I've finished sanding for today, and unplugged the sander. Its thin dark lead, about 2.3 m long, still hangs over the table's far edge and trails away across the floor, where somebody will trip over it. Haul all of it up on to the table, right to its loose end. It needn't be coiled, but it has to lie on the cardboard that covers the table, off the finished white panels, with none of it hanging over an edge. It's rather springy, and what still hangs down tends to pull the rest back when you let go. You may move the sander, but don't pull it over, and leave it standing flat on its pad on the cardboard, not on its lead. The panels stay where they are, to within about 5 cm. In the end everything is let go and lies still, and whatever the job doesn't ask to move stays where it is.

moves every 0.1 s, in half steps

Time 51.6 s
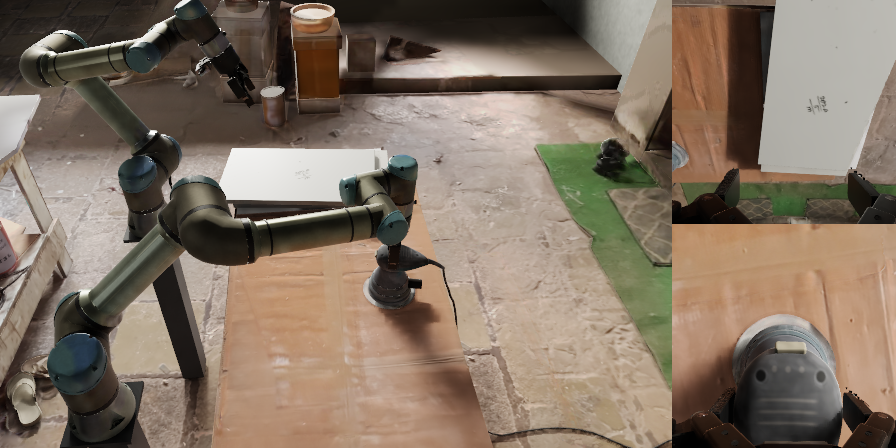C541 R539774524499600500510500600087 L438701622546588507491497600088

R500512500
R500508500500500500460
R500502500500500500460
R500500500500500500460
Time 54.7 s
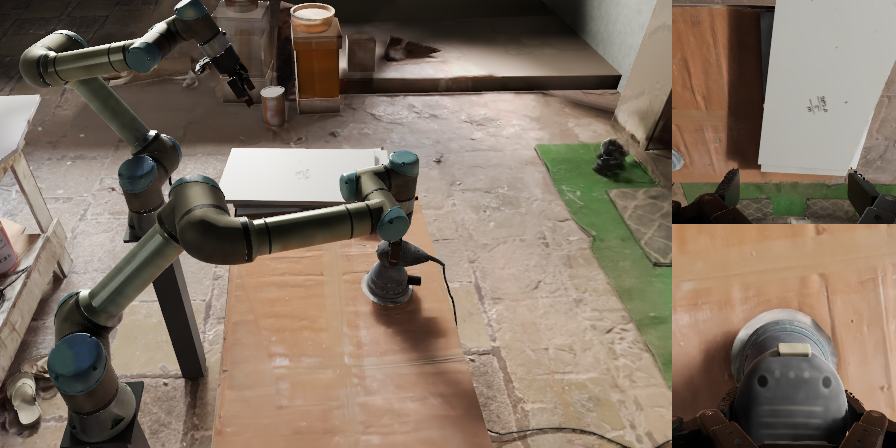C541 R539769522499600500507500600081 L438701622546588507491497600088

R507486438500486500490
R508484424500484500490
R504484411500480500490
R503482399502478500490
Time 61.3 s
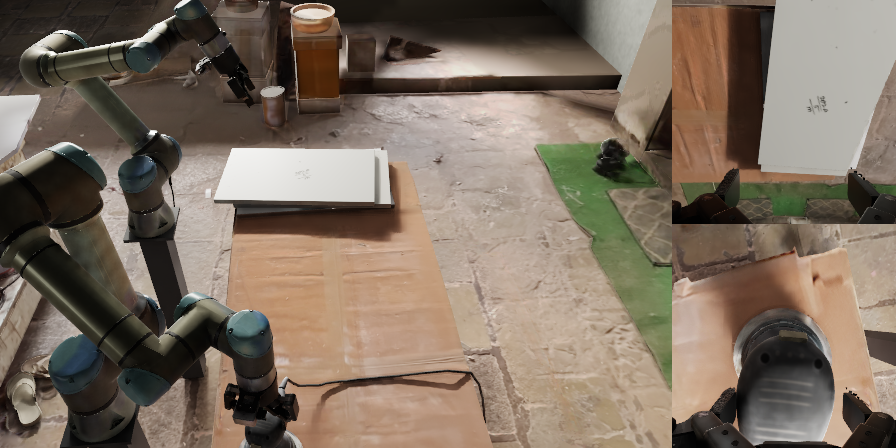C541 R462769398500600500402500518087 L438701622546588507491497600088

R502474498
R502474498
R502472498
R500464500
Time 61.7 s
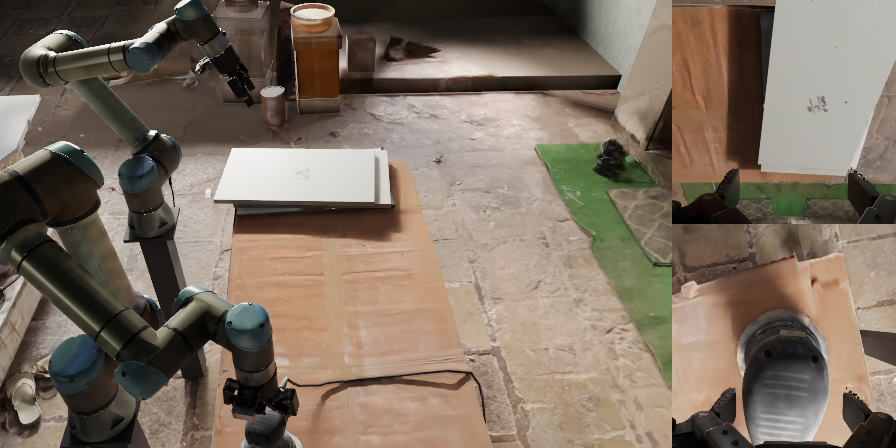C541 R462764398500600500402500518087 L438701622546588507491497600088

R500464500
R500464500
R502474498
R500486500
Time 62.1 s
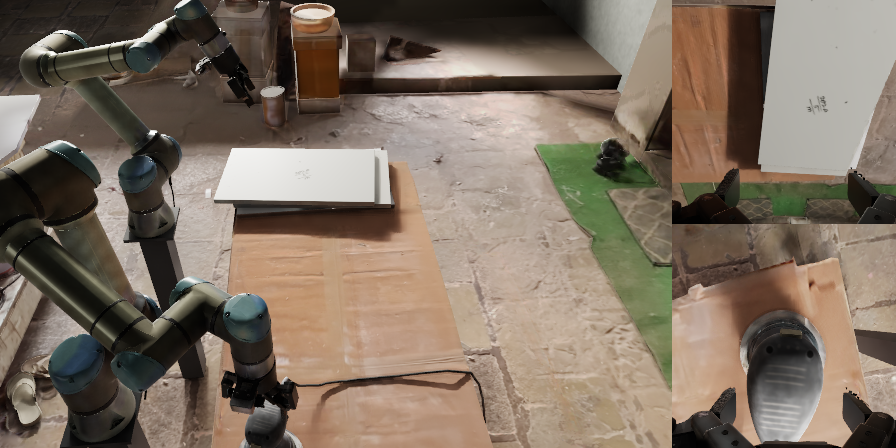C541 R462759398500600500402500518087 L438701622546588507491497600088

hold
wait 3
R504500499
R514498499500504500500
R531494498500510500500
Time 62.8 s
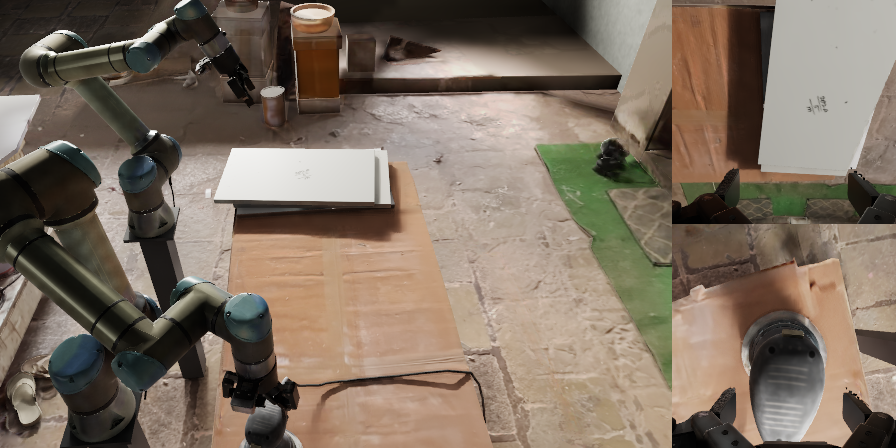C541 R463758397500600500402500519087 L438701622546588507491497600088

R549490499498516498500
R564490498498520498500
R578492498498524498500
R593492501500528498500
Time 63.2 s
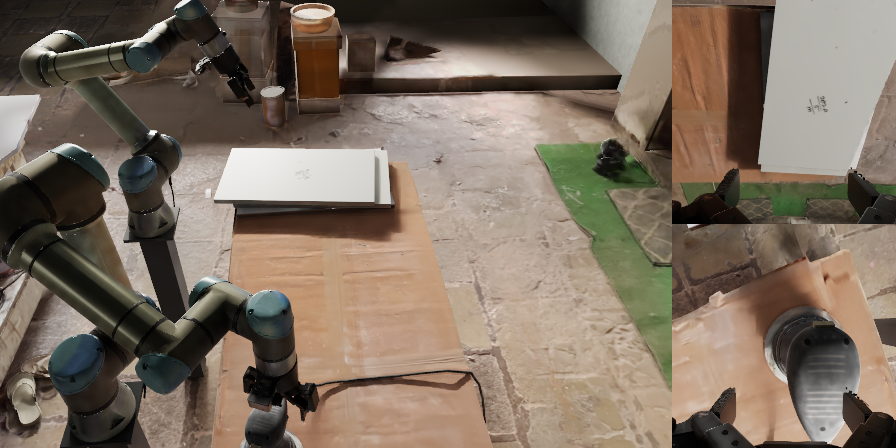C541 R475757397501600499405501532087 L438701622546588507491497600088

R604494507499532496500
R618498512499536496500
R627504520501538494500
R634510525501540494500
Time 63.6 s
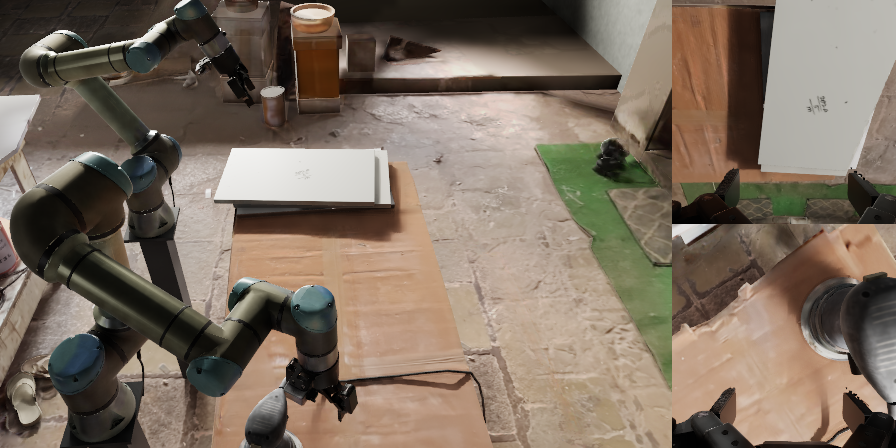C541 R496756399504600499415504552087 L438701622546588507491497600088

R638516536501540494500
R643524543501542494500
R645530552503544494500
R643538561505544495500
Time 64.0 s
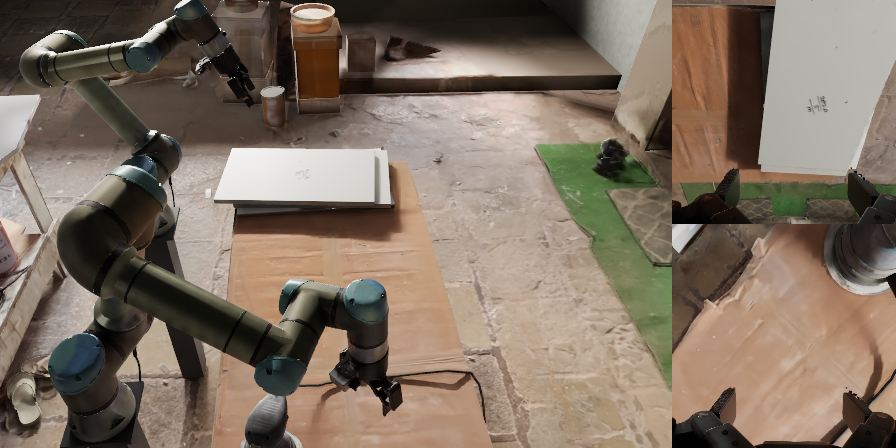C541 R521760406507600498432506573087 L438701622546588507491497600088

R639544571505544495500
R632552578505544495500
R625558584505544493500
R616560589505542495500
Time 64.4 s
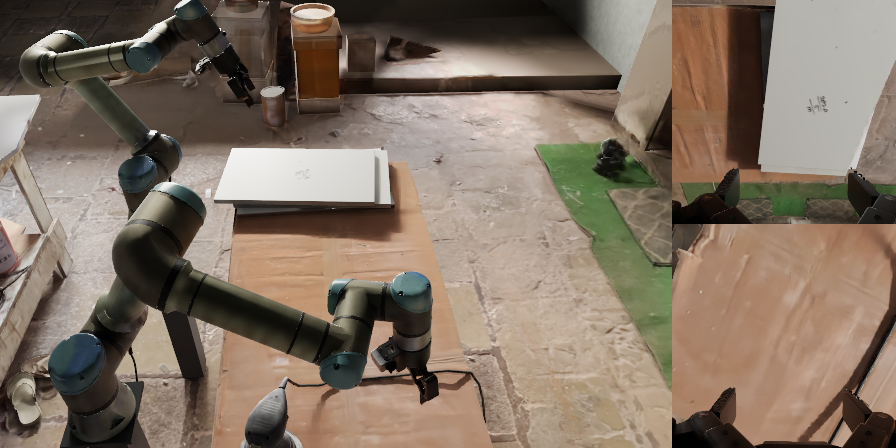C541 R544769420511599499455506589087 L438701622546588507491497600088

R607562591505538495500
R597564591507536495500
R583564589507534495500
R572562585507532497500
